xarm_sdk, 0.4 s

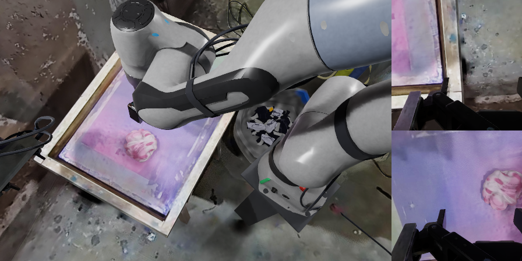R 348 -126 939, 6 -1 -100, -22 97 -3, 88. L 433 223 903, -12 -4 -99, -28 96 -1, 88. Camera 12 37 1624, 28 -26 -92, -68 -73 0
right.set_servo_cartesian([347.7, -125.8, 938.6, -178.5, 3.1, -167.1])
right.set_gripper_position(850)
left.set_servo_cartesian([432.8, 223.3, 903.3, -179.7, -7.1, -163.9])
left.set_gripper_position(850)

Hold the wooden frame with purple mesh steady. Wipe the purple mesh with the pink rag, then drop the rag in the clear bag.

right.set_servo_cartesian([351.6, -74.1, 890.3, -179.9, 0.0, -167.0])
left.set_servo_cartesian([449.7, 197.1, 850.2, -180.1, -11.9, -161.1])
